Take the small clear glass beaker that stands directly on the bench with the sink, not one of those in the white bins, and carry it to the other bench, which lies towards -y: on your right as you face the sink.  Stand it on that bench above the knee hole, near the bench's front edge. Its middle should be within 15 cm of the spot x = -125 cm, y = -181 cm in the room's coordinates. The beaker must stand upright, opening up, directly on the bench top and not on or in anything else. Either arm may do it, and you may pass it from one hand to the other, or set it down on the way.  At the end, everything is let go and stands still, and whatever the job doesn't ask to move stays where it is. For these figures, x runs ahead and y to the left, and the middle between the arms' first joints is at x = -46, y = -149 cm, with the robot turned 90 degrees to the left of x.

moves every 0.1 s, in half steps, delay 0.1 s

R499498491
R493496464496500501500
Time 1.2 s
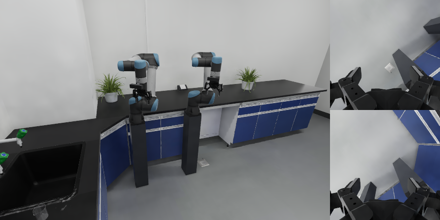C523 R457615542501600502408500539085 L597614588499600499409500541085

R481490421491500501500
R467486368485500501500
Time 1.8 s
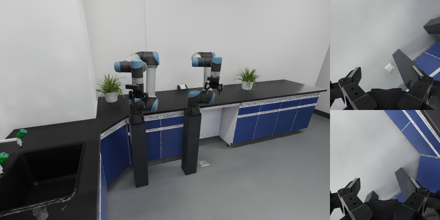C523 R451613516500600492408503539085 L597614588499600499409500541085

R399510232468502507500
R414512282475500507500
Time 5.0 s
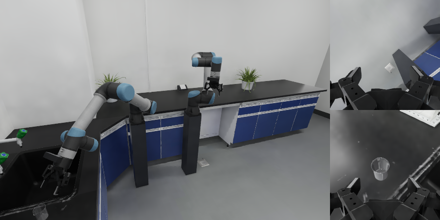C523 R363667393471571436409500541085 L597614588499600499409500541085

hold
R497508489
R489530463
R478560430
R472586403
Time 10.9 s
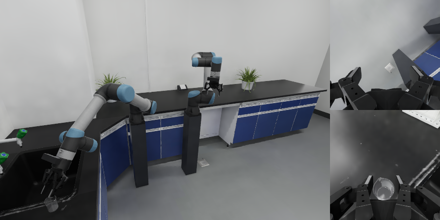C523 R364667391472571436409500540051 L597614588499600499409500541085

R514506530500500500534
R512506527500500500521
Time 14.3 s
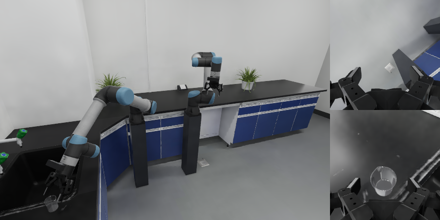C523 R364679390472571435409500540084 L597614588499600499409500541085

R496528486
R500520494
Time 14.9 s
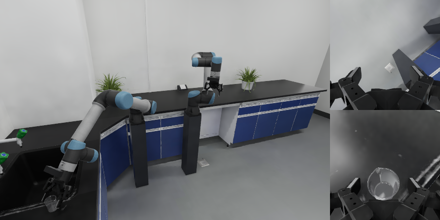C523 R363683388472571436409500540084 L597614588499600499409500541085

R501496503
R501496503
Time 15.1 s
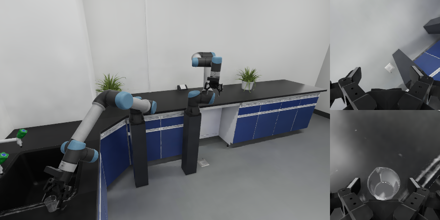C523 R363683388472571436409500540084 L597614588499600499409500541085

R501496503
R500494500
R500492500
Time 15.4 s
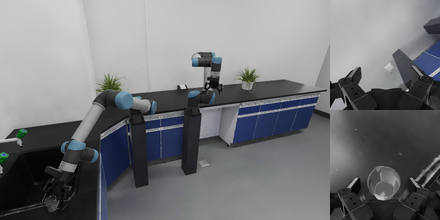C523 R363684389472572436409500540084 L597614588499600499409500541085

R500492500
R500492500
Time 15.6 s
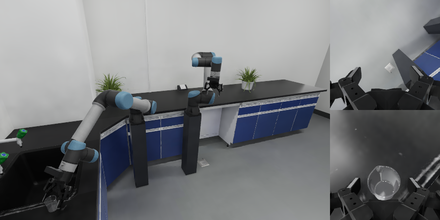C523 R363683389472572436409500540084 L597614588499600499409500541085

R500494500
R500496500
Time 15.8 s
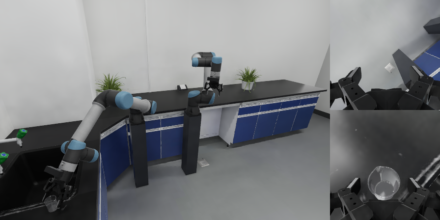C523 R363683389472571436409500540084 L597614588499600499409500541085

hold
hold
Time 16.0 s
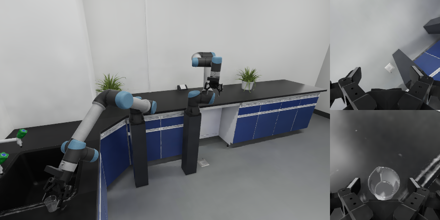C523 R363683389472571436409500540084 L597614588499600499409500541085

hold
hold
R500502500499500502460
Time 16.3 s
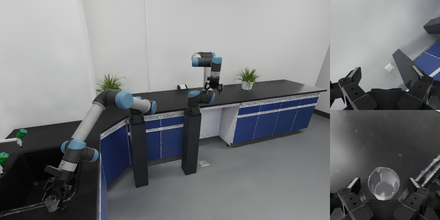C523 R363682389472571436409500540084 L597614588499600499409500541085

R500502500499500502460
R500502500500500500460
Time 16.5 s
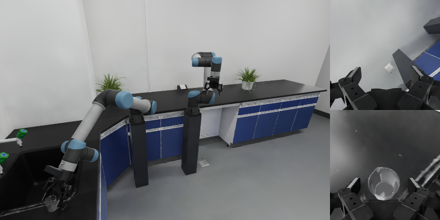C523 R363682389472571436409500540084 L597614588499600499409500541085

hold
R500504500500500500460
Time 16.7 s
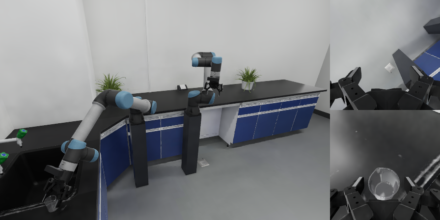C523 R363682389471571436409500540058 L597614588499600499409500541085

R500504500500500500460
R500504500500500500460
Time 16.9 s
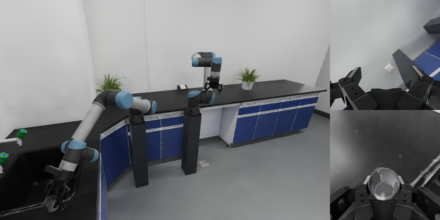C523 R363682389471571436409500540045 L597614588499600499409500541085

R500504500500500500460
R500504500500500500460
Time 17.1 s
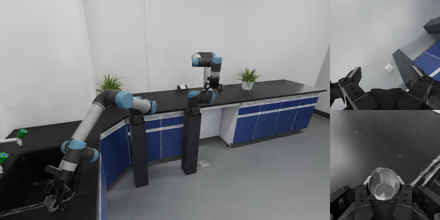C523 R363682389471571435409500540042 L597614588499600499409500541085

R500504500500500500460
R500504500500500500460
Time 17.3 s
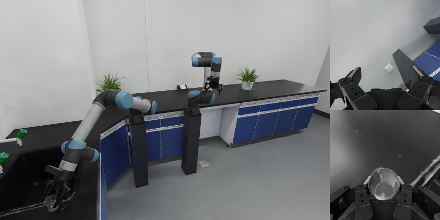C523 R363682389471571435409500540042 L597614588499600499409500541085

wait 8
R504468508
R506432514
R517398539
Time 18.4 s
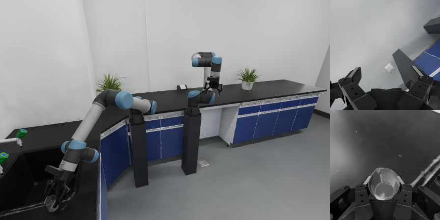C523 R363682389471571435409500540042 L597614588499600499409500541085

R527370561
R525388554
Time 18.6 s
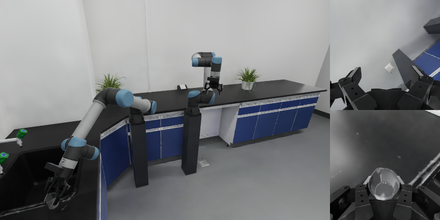C523 R364676391471571436409500540042 L597614588499600499409500541085

R520416544
R512446527
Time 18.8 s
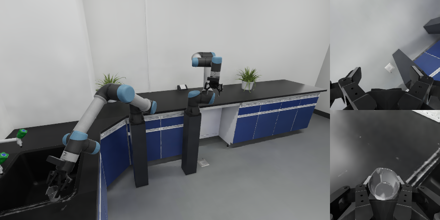C523 R366669395471571436409500540042 L597614588499600499409500541085

R506466514
R503476505
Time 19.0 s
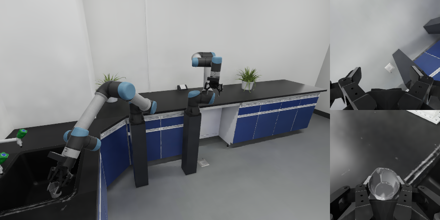C523 R367667396471571436409500540042 L597614588499600499409500541085

R501482503
R500484500
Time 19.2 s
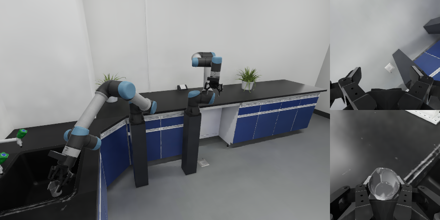C523 R367666397471571436409500540042 L597614588499600499409500541085

R500490500
R500494500
